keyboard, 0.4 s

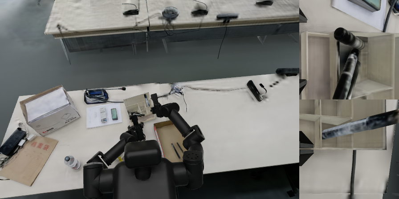R 22 1295 751, -19 82 54, 95 1 32, 3. L -132 1349 628, -22 72 66, 95 -1 32, 88. Camera 1366, -1 84 55, 100 1 0

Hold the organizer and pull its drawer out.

R> a1 x3 L> d9 s23 x1
